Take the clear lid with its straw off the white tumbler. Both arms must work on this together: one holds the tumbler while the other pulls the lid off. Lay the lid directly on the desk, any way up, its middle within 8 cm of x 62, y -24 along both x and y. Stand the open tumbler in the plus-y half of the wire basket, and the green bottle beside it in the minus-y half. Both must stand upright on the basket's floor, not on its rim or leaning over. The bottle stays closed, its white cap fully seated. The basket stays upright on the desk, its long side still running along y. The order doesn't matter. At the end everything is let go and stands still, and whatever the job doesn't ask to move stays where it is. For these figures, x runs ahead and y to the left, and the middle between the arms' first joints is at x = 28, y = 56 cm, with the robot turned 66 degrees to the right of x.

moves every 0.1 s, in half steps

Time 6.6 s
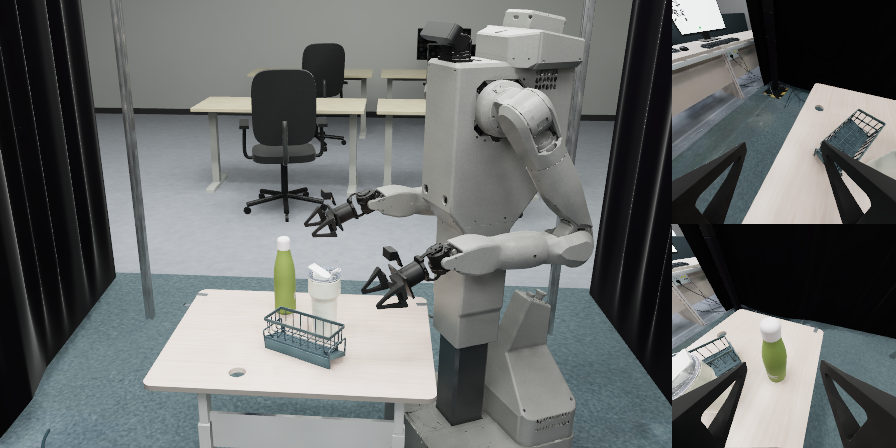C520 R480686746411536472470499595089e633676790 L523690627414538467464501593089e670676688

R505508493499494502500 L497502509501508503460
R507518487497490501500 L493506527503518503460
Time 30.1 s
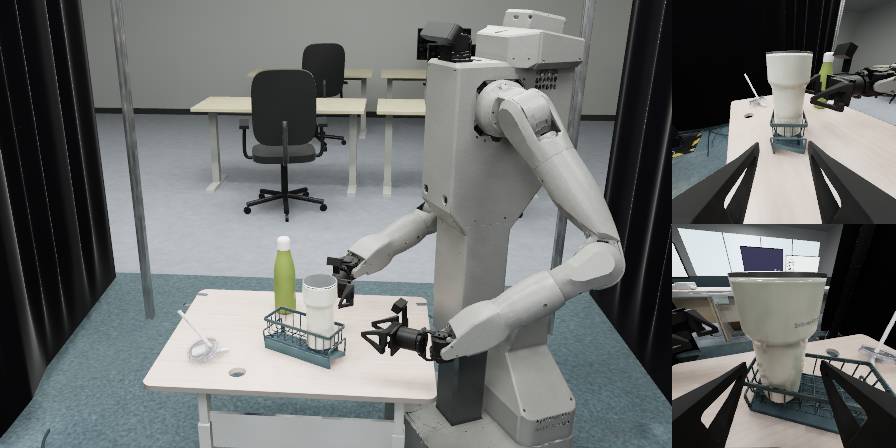C520 R493716672466509407406500534089e598685785 L523718639414505551551501586058e665664622

R511504565501512498500
R510498569498514499500
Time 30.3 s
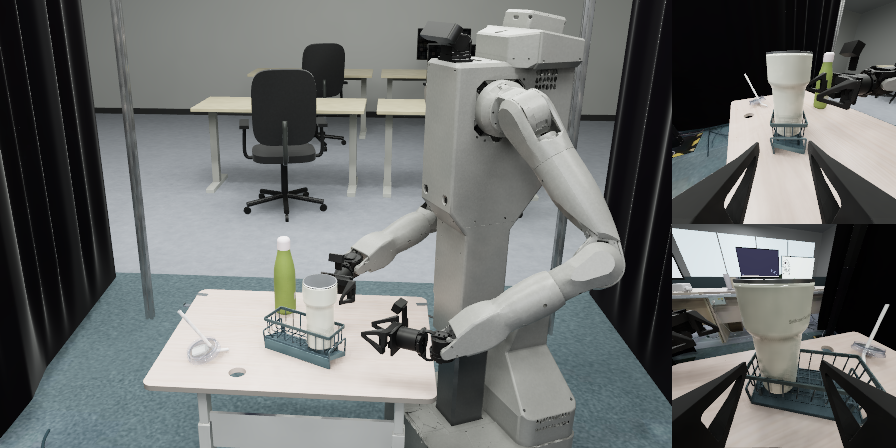C520 R494714677462508408408500539089e602684788 L523718639414505551551501586058e665664622

R508510575501518498500
R502514577503522499500
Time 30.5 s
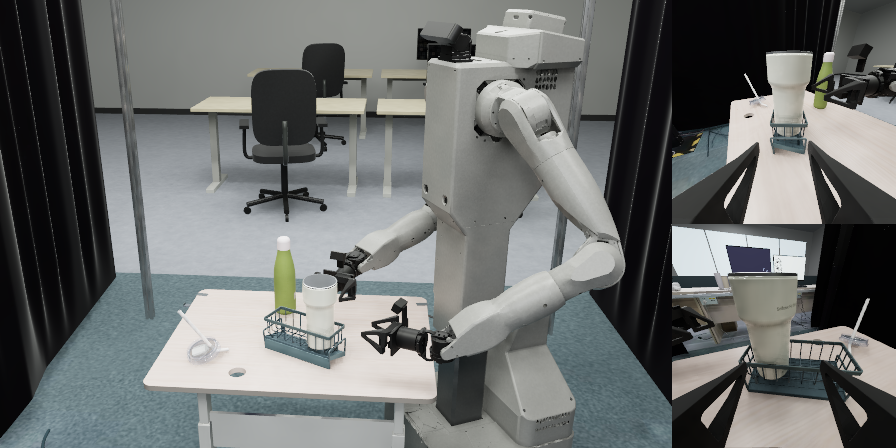C520 R493716685455509411411500545089e606683791 L523718639414505551551501586058e665664622

R503510575503522499500
R502510573501522498500
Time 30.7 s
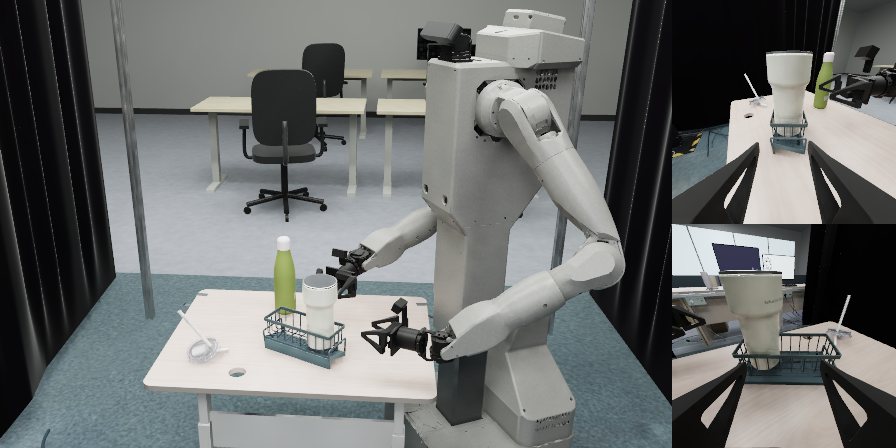C520 R493716693448510415415500552089e611682793 L523718639414505551551501586058e665664622

R499510576501522498500
R497510575501524498500
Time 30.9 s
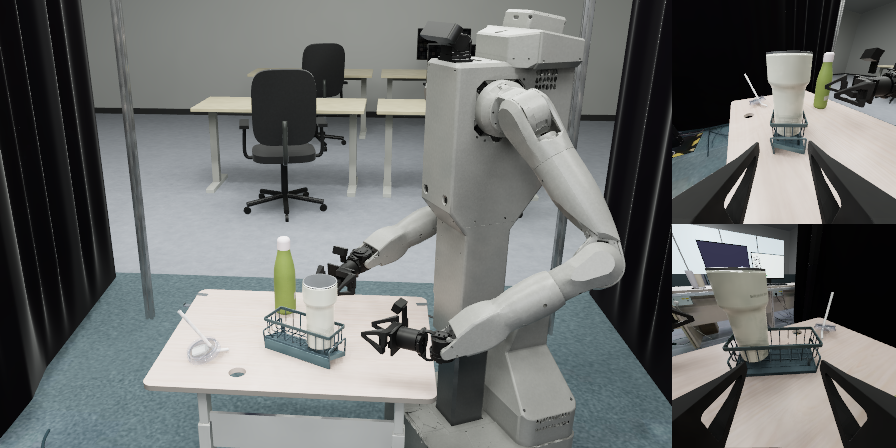C520 R492717701441511420420500559089e616681795 L523718639414505551551501586058e665664622

R502504543501514498500
R500504542501514498500
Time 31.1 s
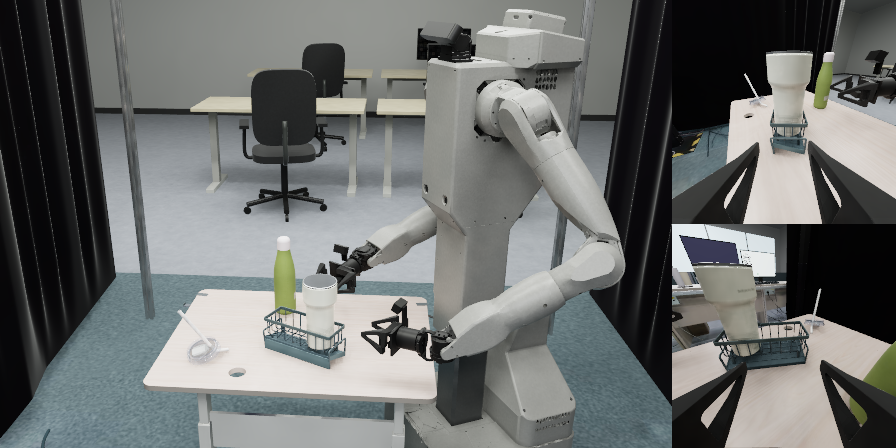C520 R492718706437511423423500564089e619680796 L523718639414505551551501586058e665664622

R493504555500518500500
R487504574500524500500
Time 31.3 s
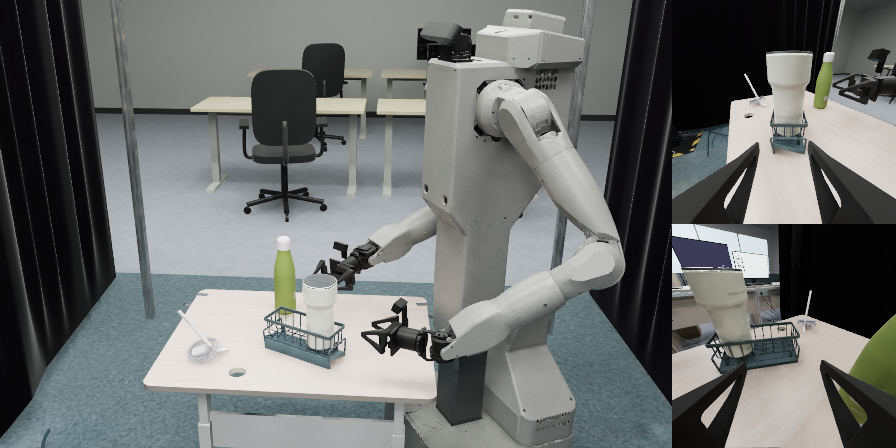C520 R490717712431511428428500569089e621679796 L523718639414505551551501586058e665664622

R500508547501514498500
R498508542501514498500
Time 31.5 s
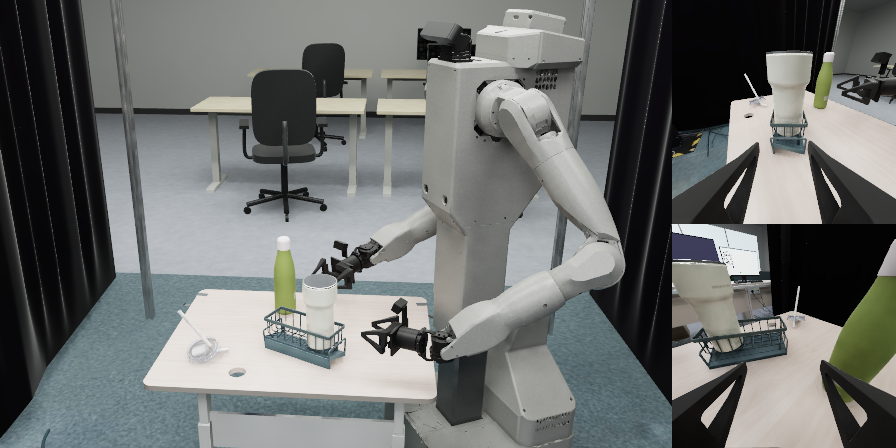C520 R490720717427512432432500573089e624678797 L523718639414505551551501586058e665664622

R490506554499520497500
R480504569500526500500
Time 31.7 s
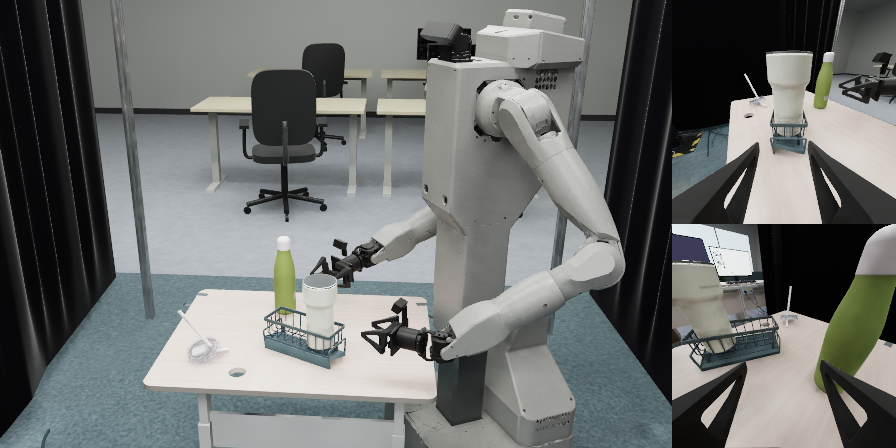C520 R488719723422512438438500578089e626678796 L523718639414505551551501586058e665664622

R478506569501524498500
R483508555501518498500
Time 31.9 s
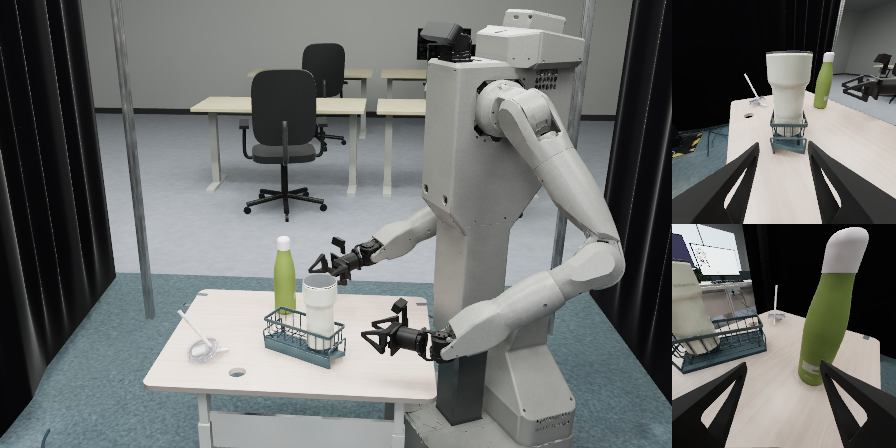C520 R486720730418513445444500583089e627677796 L523718639414505551551501586058e665664622

R484504545498516499500
R485504537500514500500
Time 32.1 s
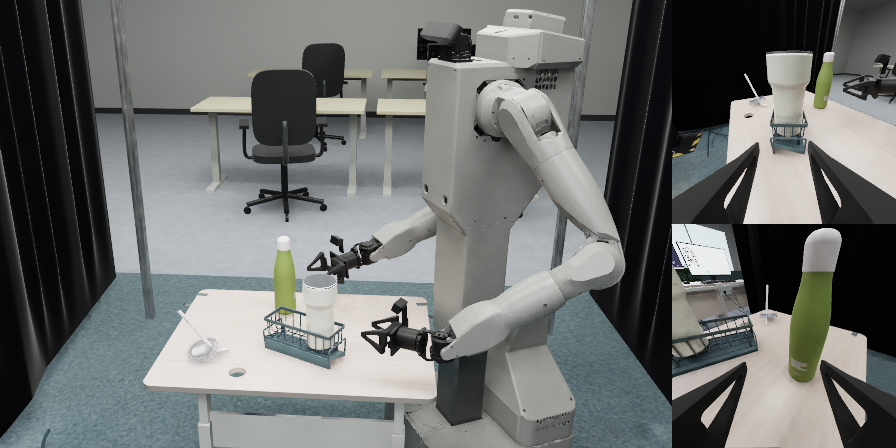C520 R484720734415513449449500586089e628677795 L523718639414505551551501586058e665664622

R490502522500508500500
R494504517501506498500
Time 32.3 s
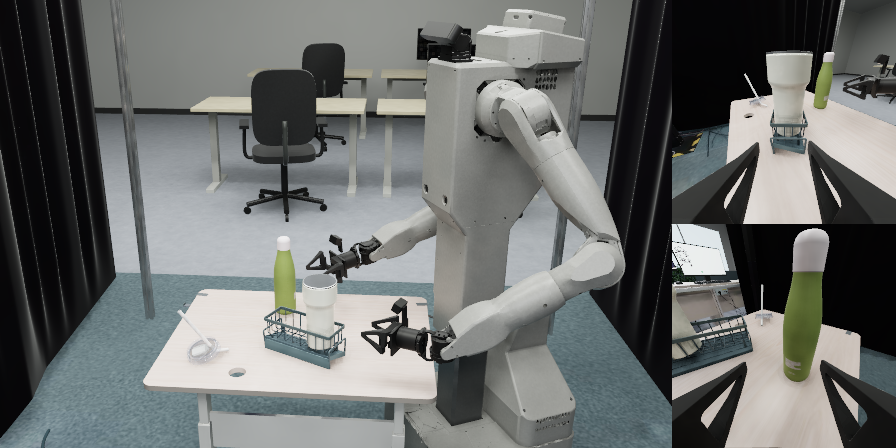C520 R483720736414513451451500587089e628677795 L523718639414505551551501586058e665664622

R491504520501508498500
R491502520500508500500
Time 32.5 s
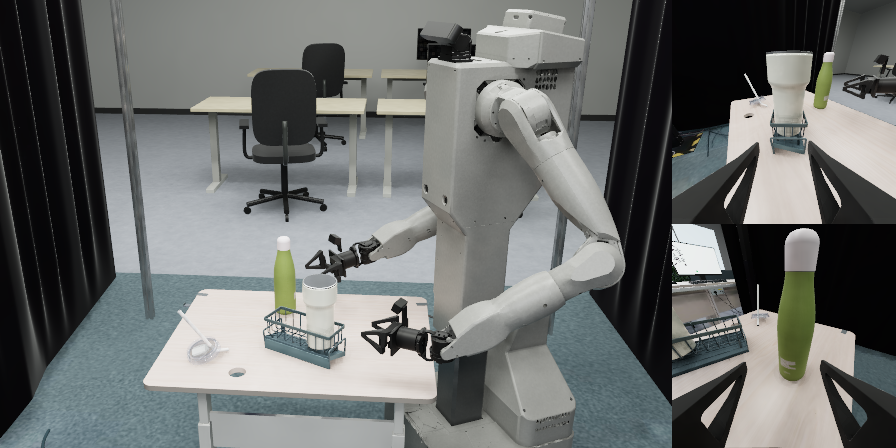C520 R482720738412513454453499588089e628677794 L523718639414505551551501586058e665664622

R495502515
R495502515500504500500
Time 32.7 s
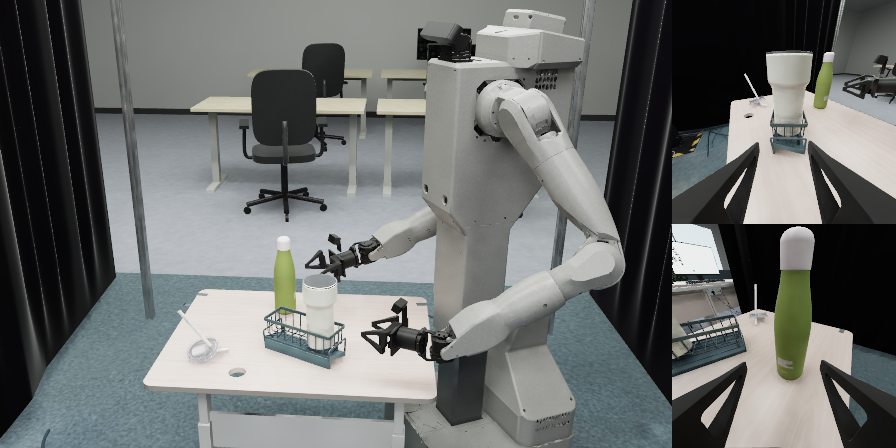C520 R481721740412513455454499589089e628677794 L523718639414505551551501586058e665664622

R492502516500506500500
R492502516498506499500
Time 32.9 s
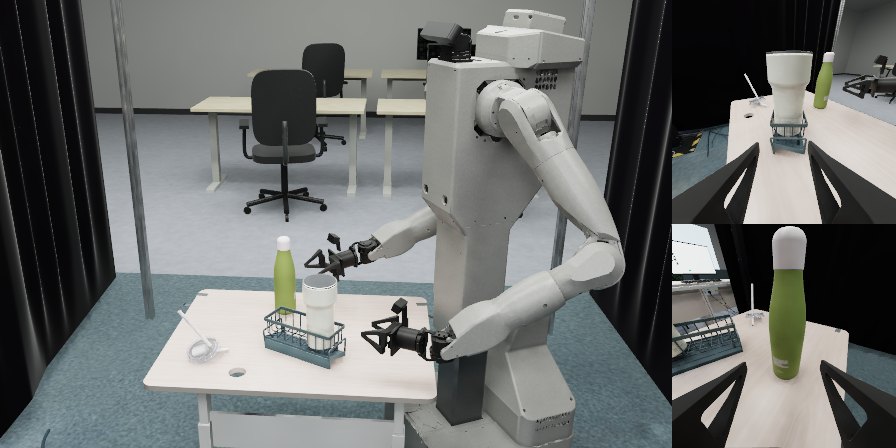C520 R481721741411513457456499590089e628677794 L523718639414505551551501586058e665664622

R496502511
R498502506
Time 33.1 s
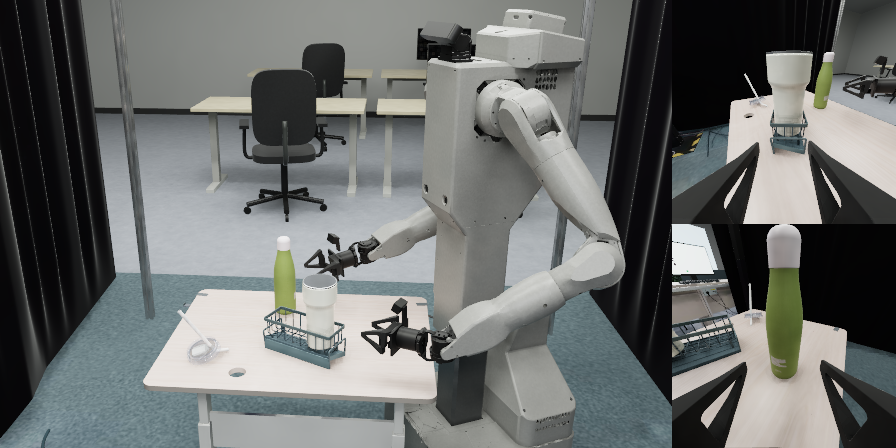C520 R480721742411513457457500590089e628677794 L523718639414505551551501586058e665664622

hold
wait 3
R485500495
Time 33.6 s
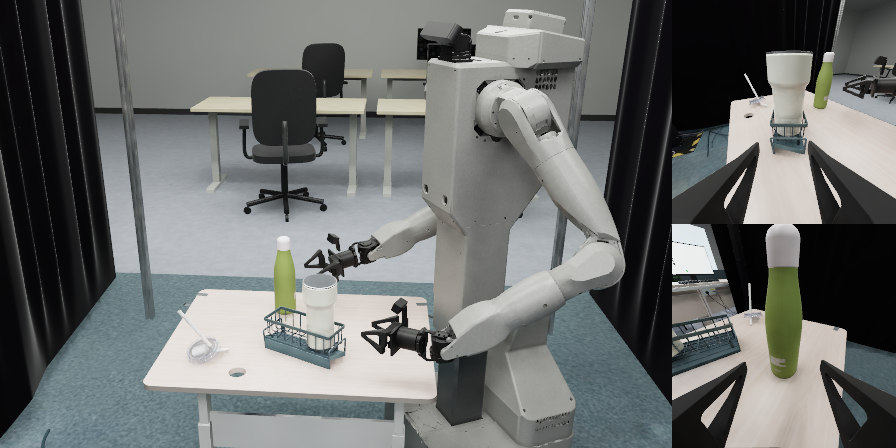C520 R480721742411514457457500590089e627678794 L523718639414505551551501586058e665664622

R469498487
R451494476
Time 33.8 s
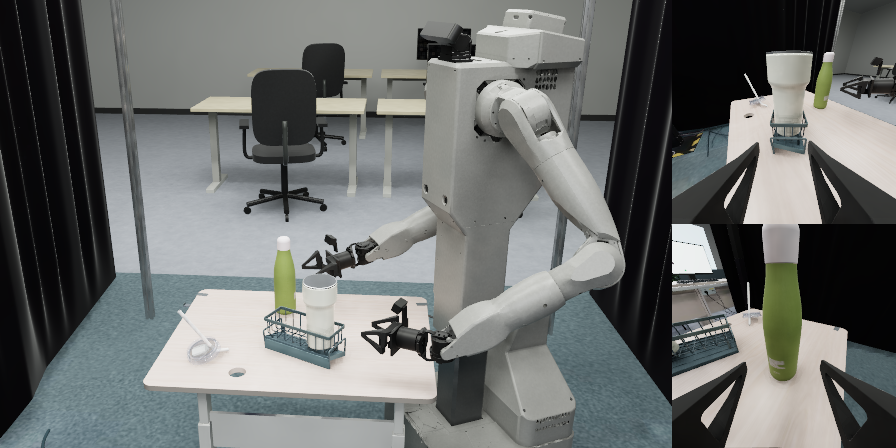C520 R477722742410514458457500590089e625679793 L523718639414505551551501586058e665664622

R442492471
R439492470
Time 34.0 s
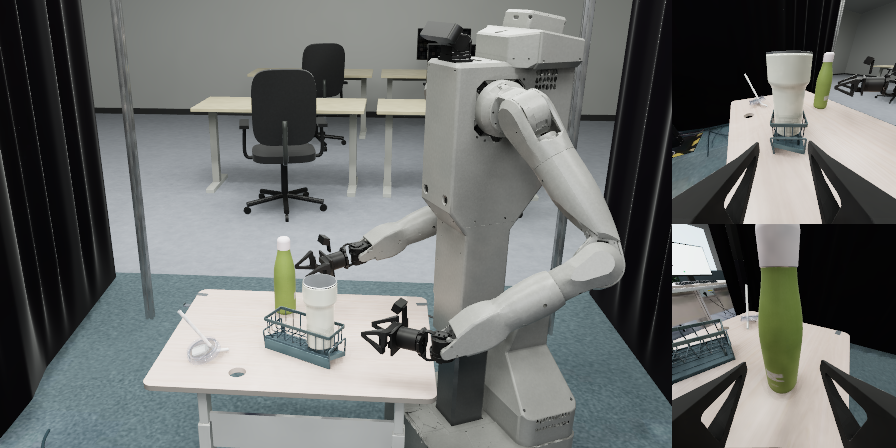C520 R471721739410513458457500590089e620681791 L523718639414505551551501586058e665664622

R439496468
R444496472
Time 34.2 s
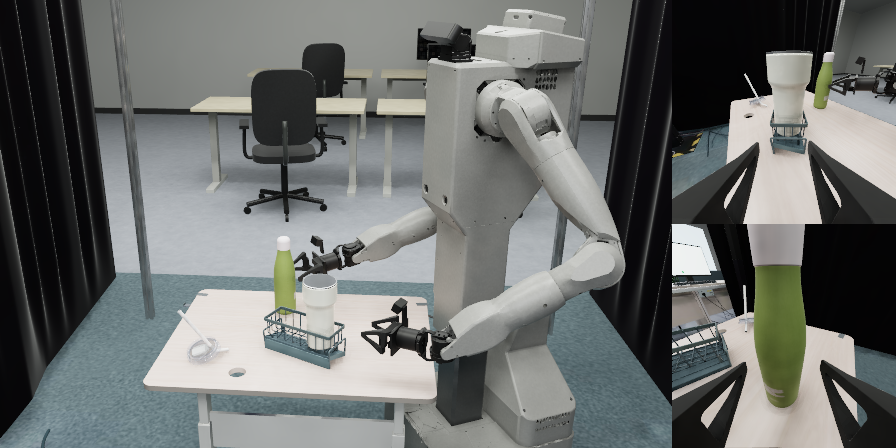C520 R466721736410513458457501590089e615682788 L523718639414505551551501586058e665664622

R450496474
R462496480
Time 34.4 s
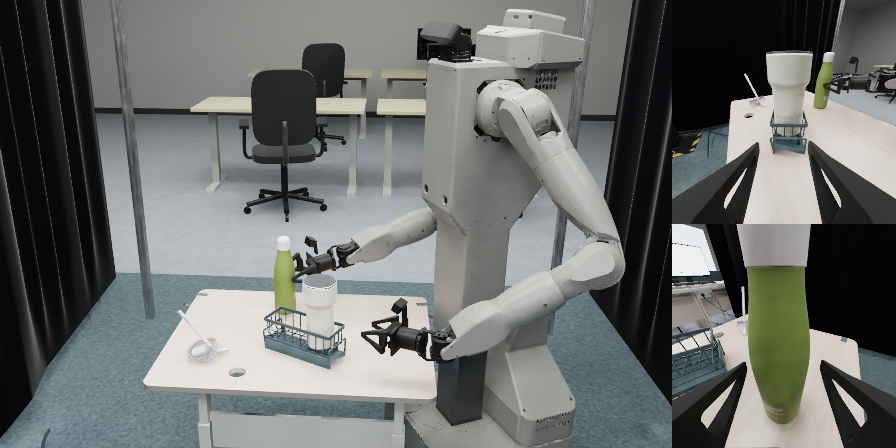C520 R461721734410513458457501590089e611683787 L523718639414505551551501586058e665664622

R475498487
R484498490
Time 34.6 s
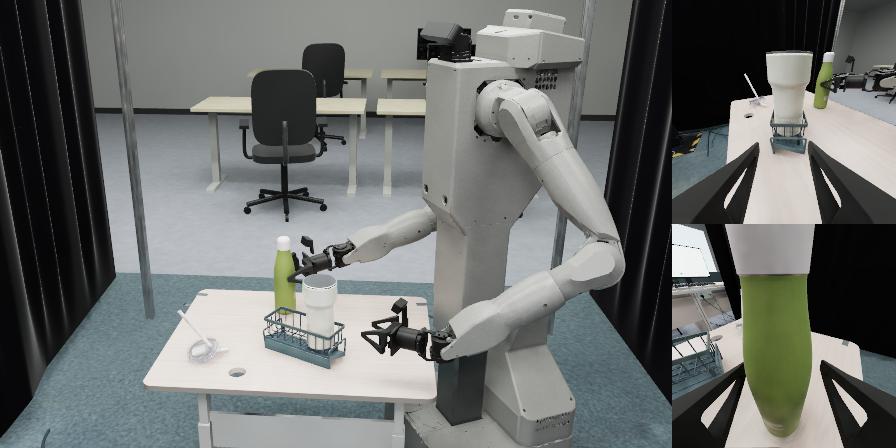C520 R458720733410512458457500590089e608684786 L523718639414505551551501586058e665664622

R492502493
R496502494
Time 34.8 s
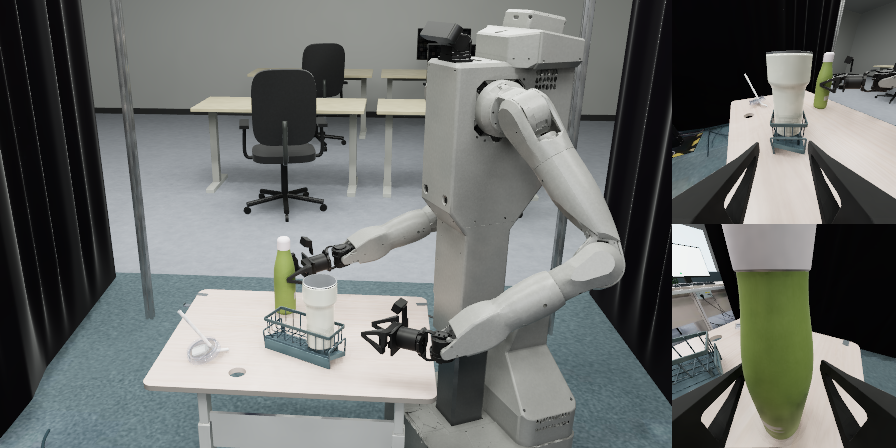C520 R458720733410513458457501590089e608684785 L523718639414505551551501586058e665664622

R499502496
R499502497502502501460
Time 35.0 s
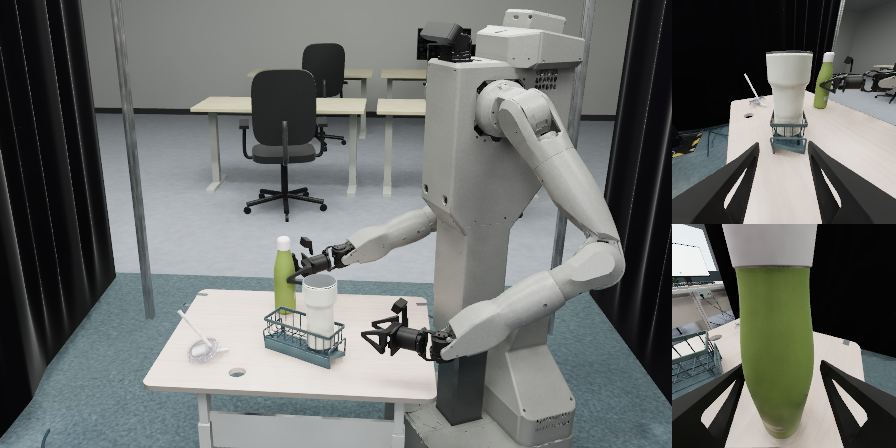C520 R458721733410513458458500591082e608684785 L523718639414505551551501586058e665664622

R499500497502502501460
R501500496501500498460
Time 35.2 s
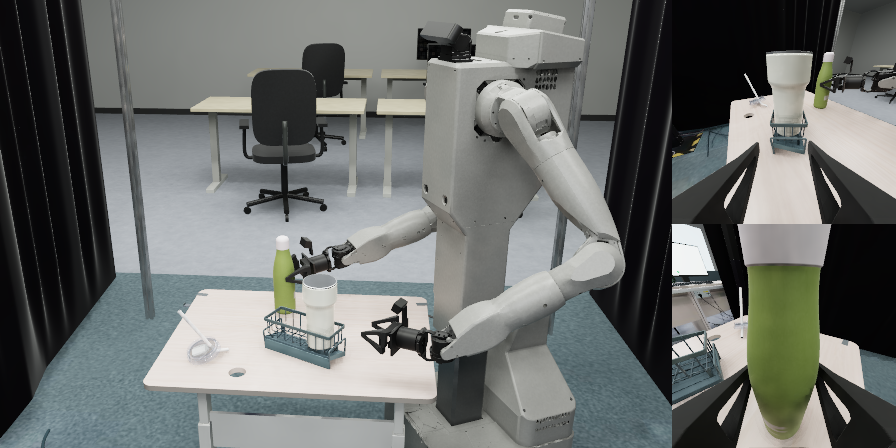C520 R458721733410513459458500591070e608684785 L523718639414505551551501586058e665664622

R501500498500500500460
R500502500500500500460
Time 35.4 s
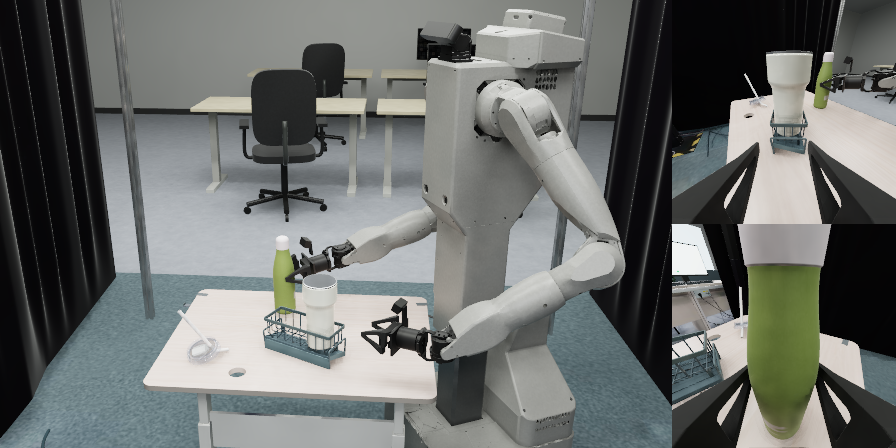C520 R458721733410513459458500591070e608684785 L523718639414505551551501586058e665664622

R500500500500500500460
R500482494
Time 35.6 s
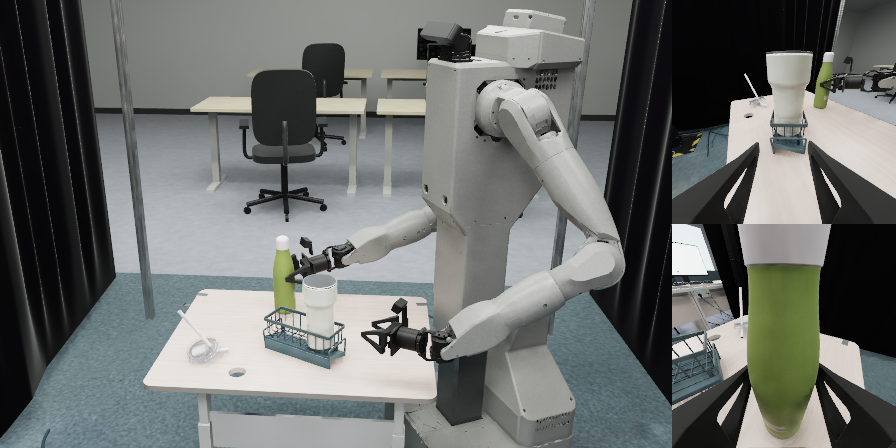C520 R458720733410513459458500591070e608684785 L523718639414505551551501586058e665664622

R501462490
R504434470499494502490e505498510
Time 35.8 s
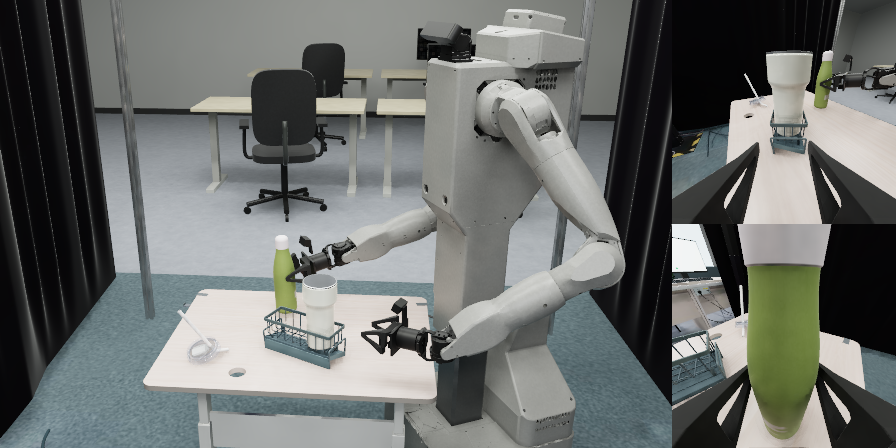C520 R459719731411516458458500591070e608684785 L523718639414505551551501586058e665664622

R504412453499490504490e501500509
R501400432498488506490
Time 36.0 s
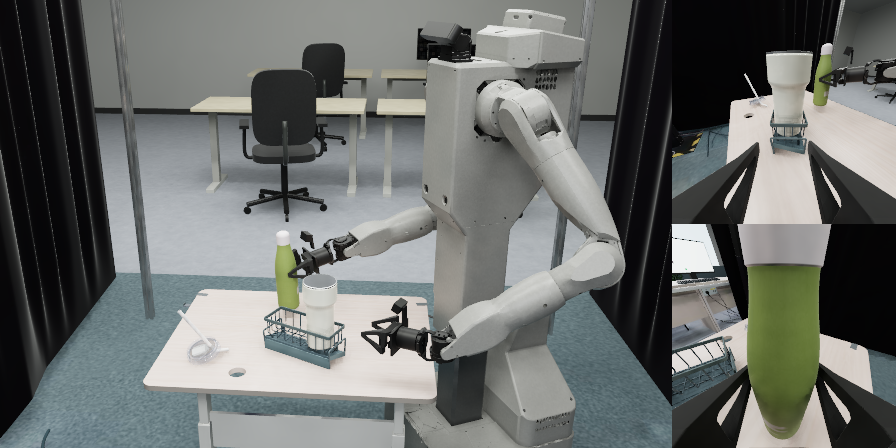C520 R460712725413517454454501589070e609684785 L523718639414505551551501586058e665664622

R499394425497488508490
R499396419498486506490
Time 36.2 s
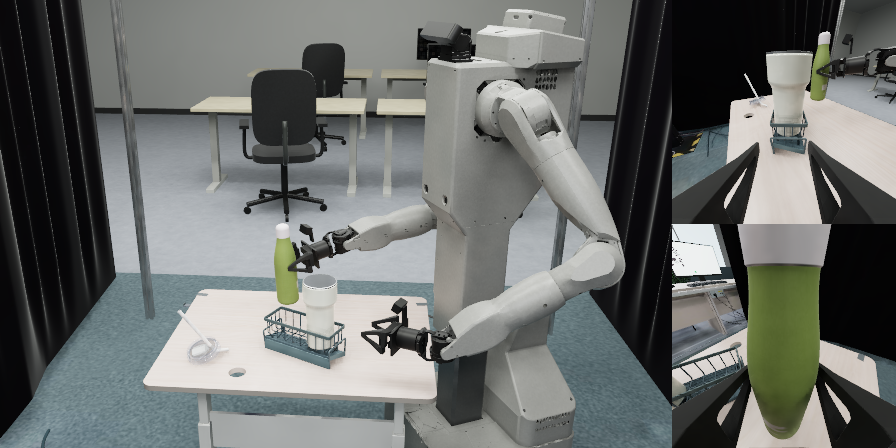C520 R461703718415517451450500587070e608684785 L523718639414505551551501586058e665664622

R501400413498484506490
R501422420498486506490
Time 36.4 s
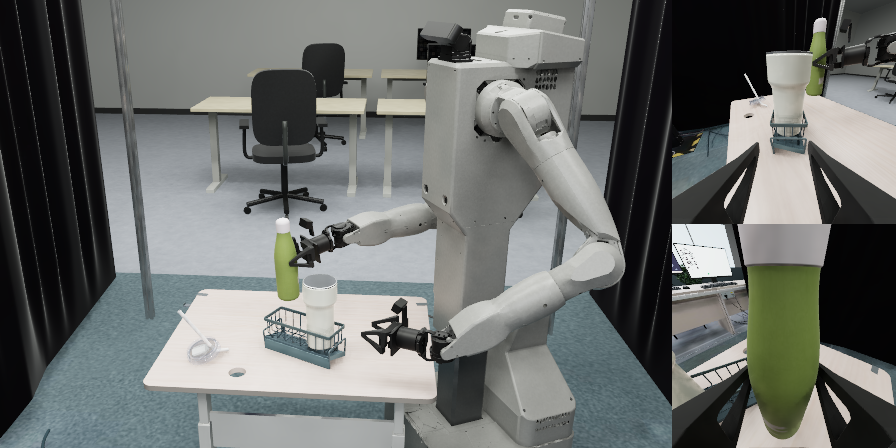C520 R462696709418517446445500584070e606684783 L523718639414505551551501586058e665664622

R499442430498488506490
R500458439496490505490
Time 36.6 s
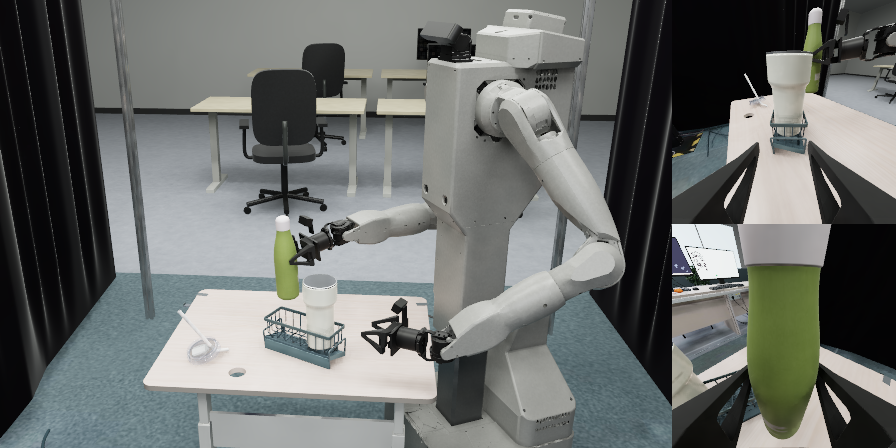C520 R462693702420516442442500581070e603685781 L523718639414505551551501586058e665664622

R502468435496488505490
R502478429499486504490
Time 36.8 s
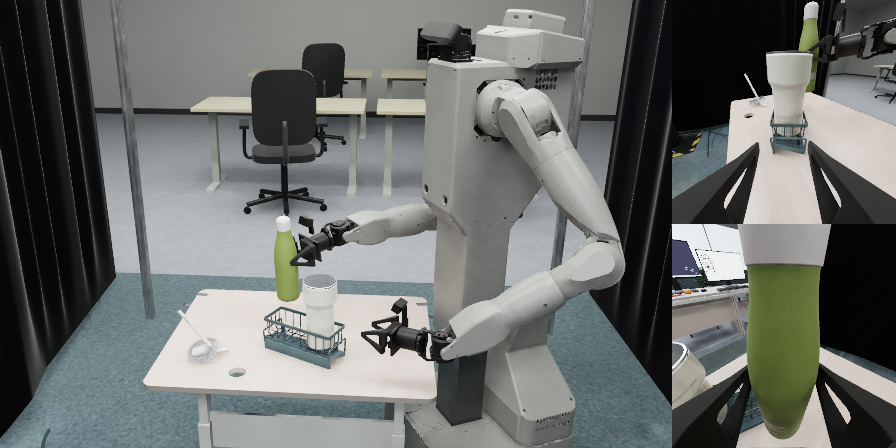C520 R463691695423516439438500578070e601685780 L523718639414505551551501586058e665664622

R501482430499486504490
R496480463496494505490
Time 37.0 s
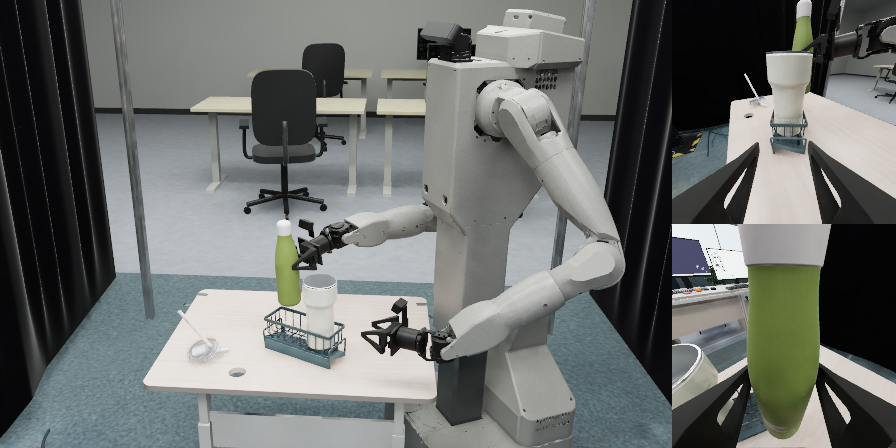C520 R464691688426516435434500575070e599685778 L523718639414505551551501586058e665664622

R495484471496496505490
R498490470e479502499
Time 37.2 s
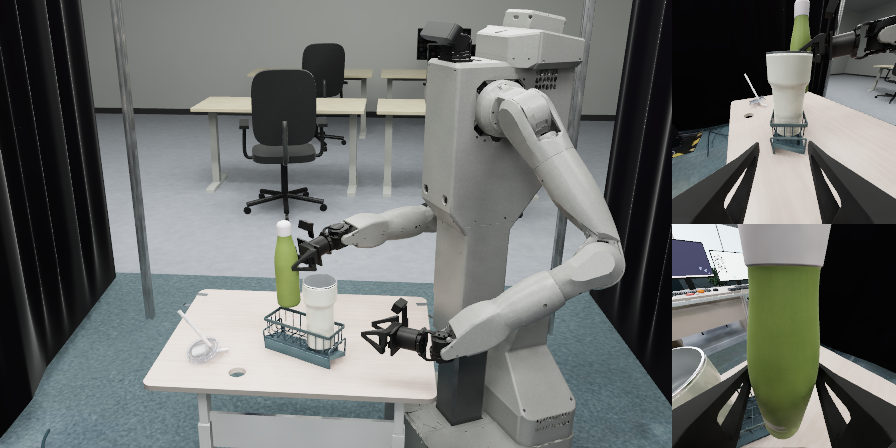C520 R464692686426516435434500575070e598685777 L523718639414505551551501586058e665664622

R497490465499496504490e477502500
R499484468497494503490
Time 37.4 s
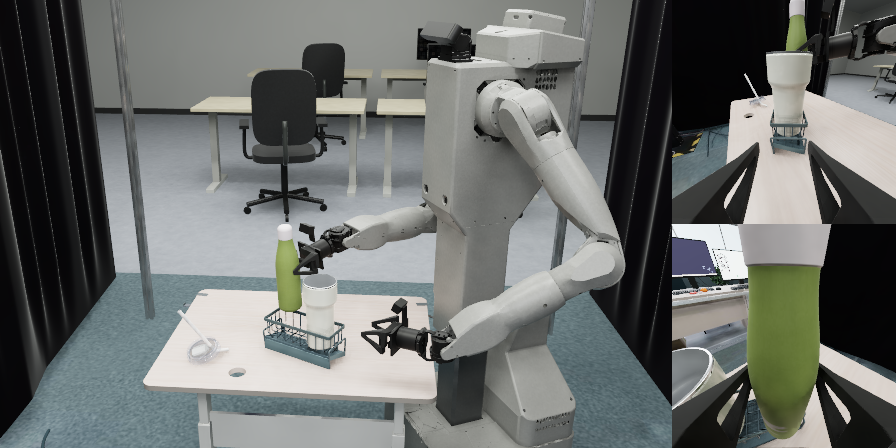C520 R465692682428516433432501573070e596686777 L523718639414505551551501586058e665664622

R494484481497496503490
R492484493
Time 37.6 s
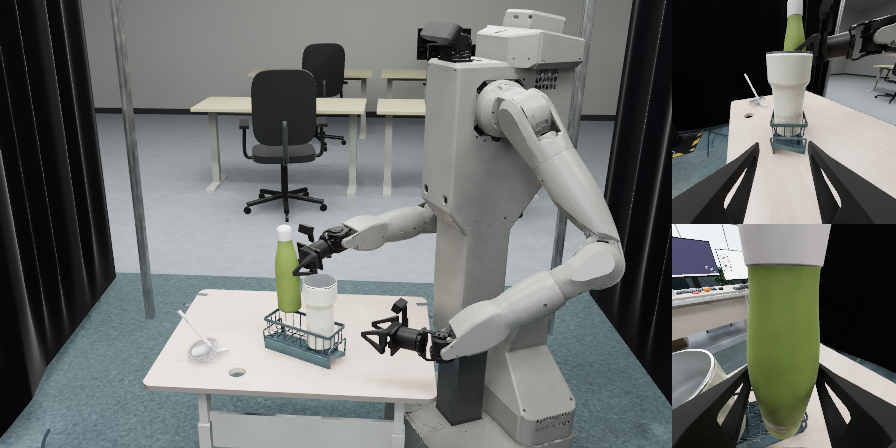C520 R465692681428516432431500573070e595686776 L523718639414505551551501586058e665664622

R495486490
R496488488
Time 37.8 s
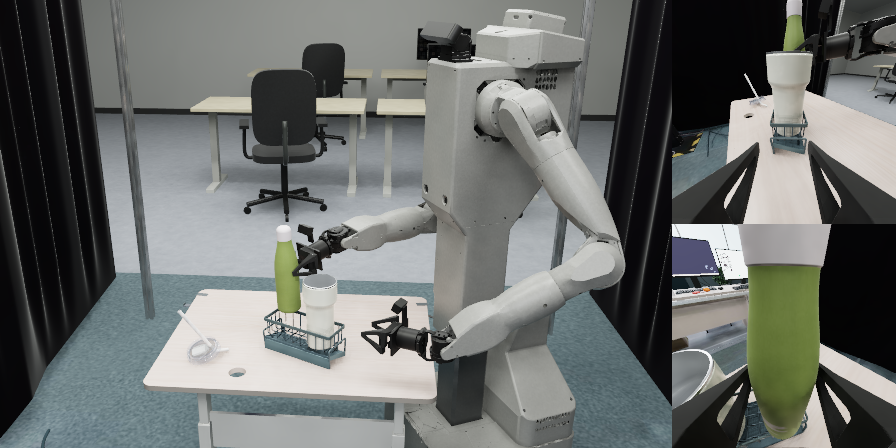C520 R464693680428516432431500573070e595686776 L523718639414505551551501586058e665664622

R497488484
R498486482496498505490e487500502
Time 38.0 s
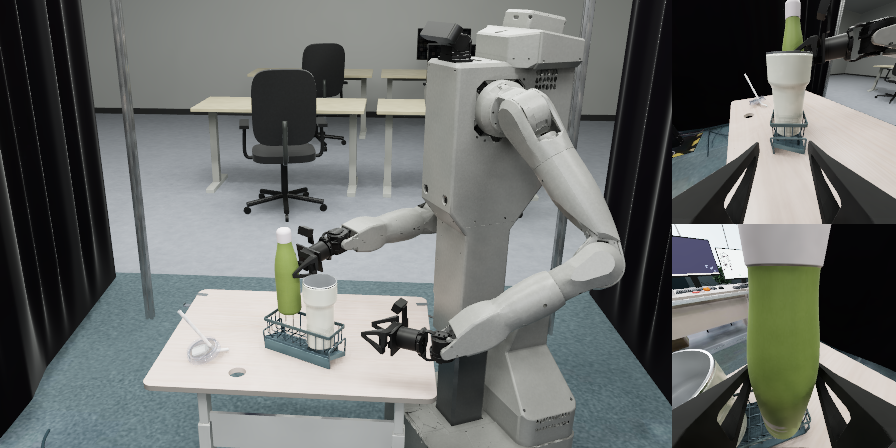C520 R465693678429517432431501572070e594686775 L523718639414505551551501586058e665664622

R495486483496498505490e484500503
R494484492
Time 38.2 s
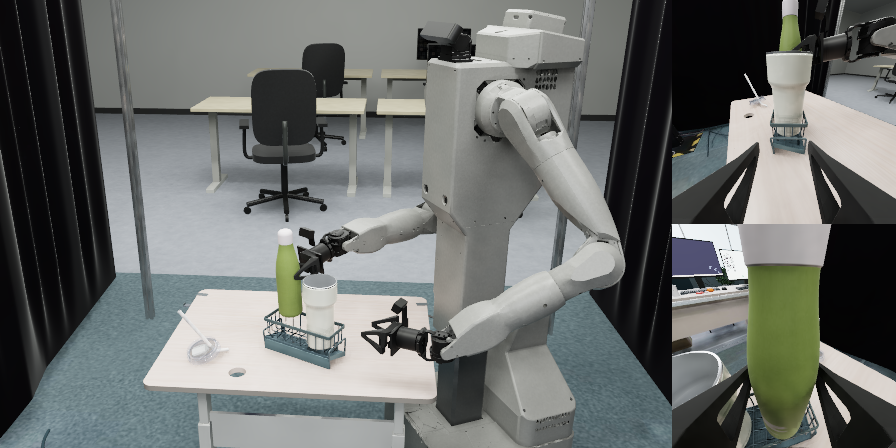C520 R466693676430516431430501571070e594686775 L523718639414505551551501586058e665664622

R491484501
R492484504
R493484502
R492482504
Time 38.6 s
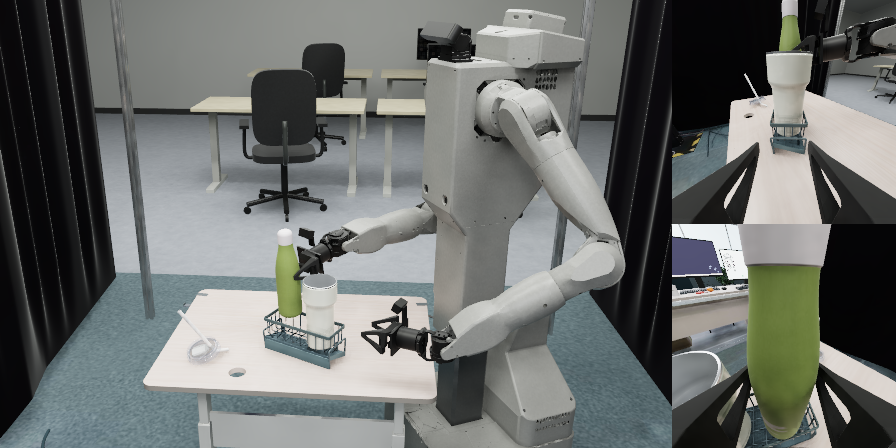C520 R465693676430516431430501571070e593686775 L523718639414505551551501586058e665664622

R492482504
R495486502
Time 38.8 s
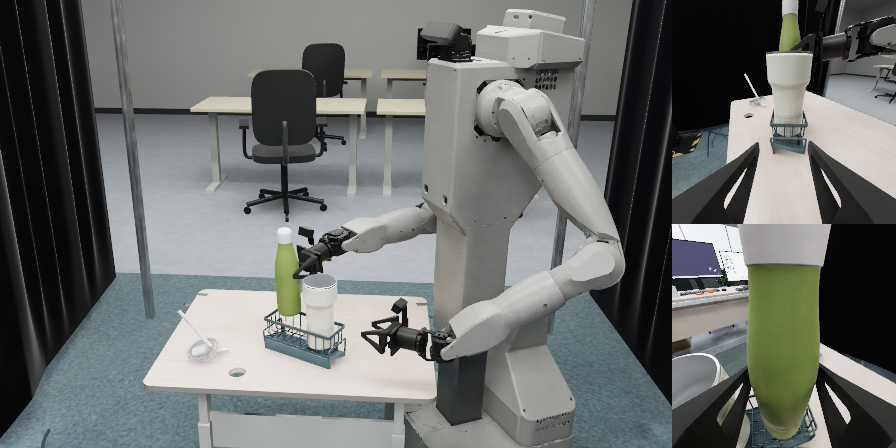C520 R465692676429515431430501572070e593686776 L523718639414505551551501586058e665664622

R497492501
R500496500
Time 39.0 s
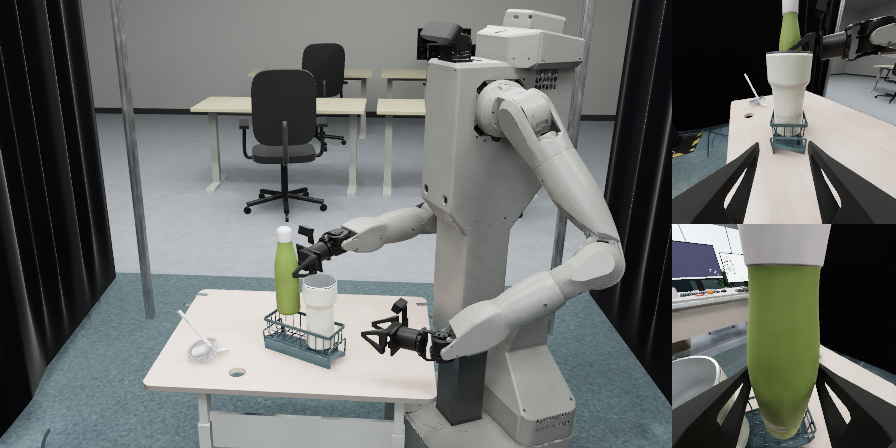C520 R465692676429514431430501572070e593686776 L523718639414505551551501586058e665664622

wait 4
R499502497
R498506495
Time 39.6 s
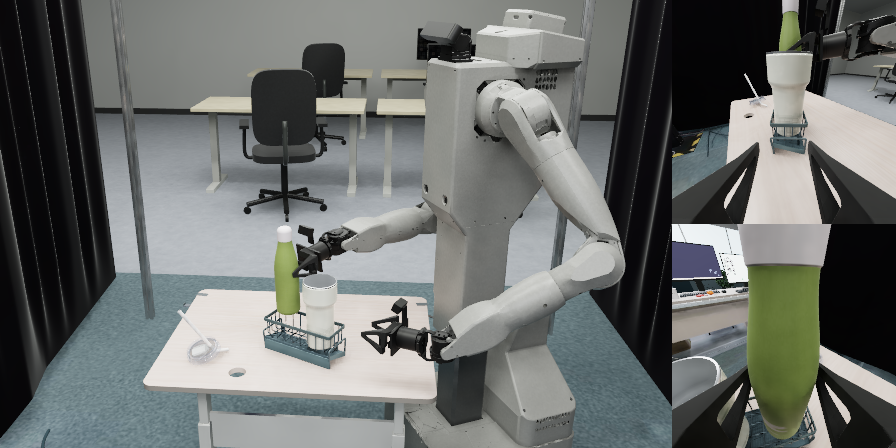C520 R464692676429514431430500572070e593686775 L523718639414505551551501586058e665664622

R498514495
R499520497
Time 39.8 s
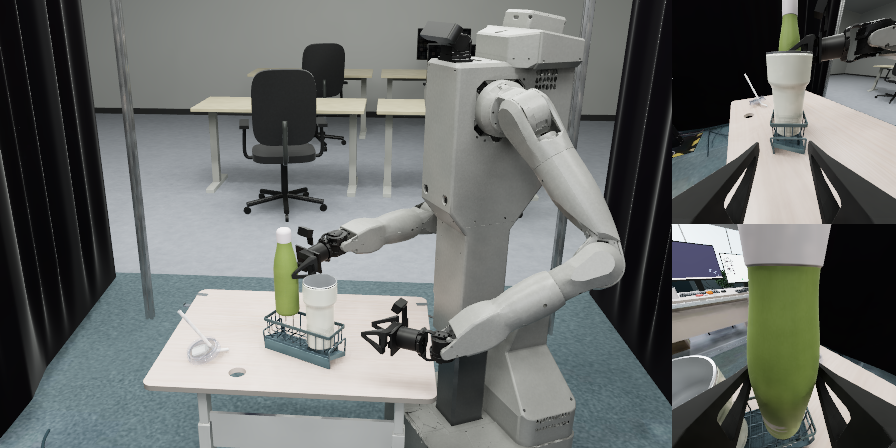C520 R464693676429514431430500572070e592686775 L523718639414505551551501586058e665664622

R501534498
R501546498
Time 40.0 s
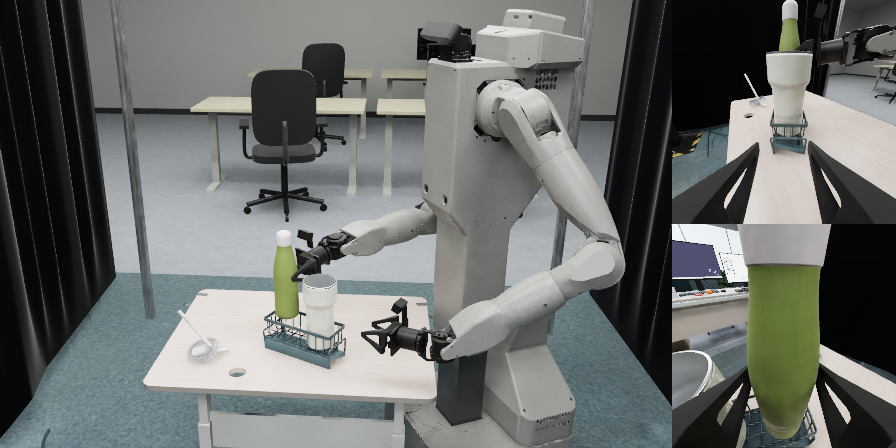C520 R464696676429513431430500572070e592686775 L523718639414505551551501586058e665664622

R501552498
R501544498
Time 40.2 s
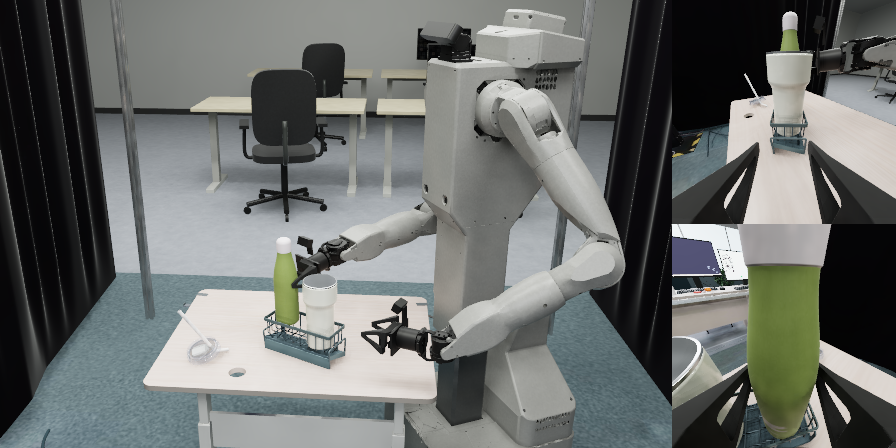C520 R464701677429514431430500572070e592686775 L523718639414505551551501586058e665664622

R501534498
R501520496
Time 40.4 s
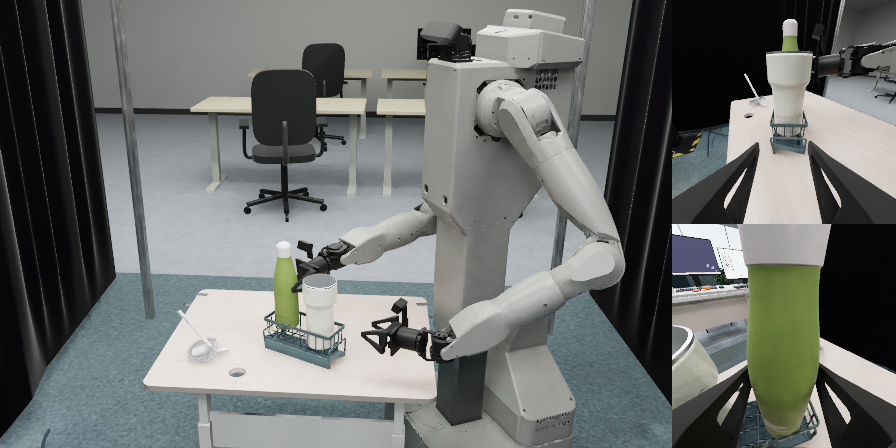C520 R464704677429514431431500572070e592686775 L523718639414505551551501586058e665664622

R501516496e492500506
R501516496e492500506
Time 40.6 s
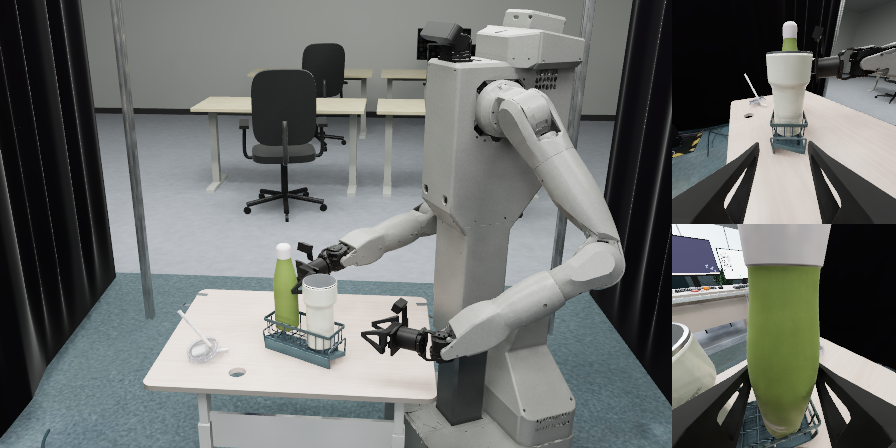C520 R464705676429514431431501572070e592686775 L523718639414505551551501586058e665664622

R501518496
R501520498
